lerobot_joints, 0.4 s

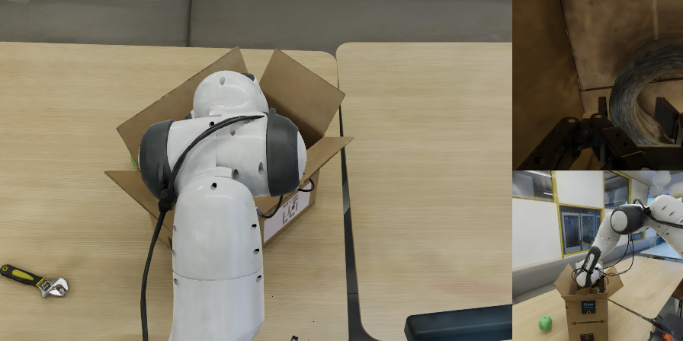R joints 7 46 -5 -104 -10 141 62, 597 -11 66, -14 -18 -97, 77 60 -22, 52. Camera -196 -58 1300, 57 5 -82, 9 -100 0
{"j1.pos": 6.9, "j2.pos": 46.5, "j3.pos": -5.2, "j4.pos": -103.7, "j5.pos": -9.8, "j6.pos": 141.1, "j7.pos": 62.3, "grip.pos": 58}

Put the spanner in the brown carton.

{"j1.pos": 7.1, "j2.pos": 35.5, "j3.pos": -5.2, "j4.pos": -107.3, "j5.pos": -10.1, "j6.pos": 133.5, "j7.pos": 61.3, "grip.pos": 58}
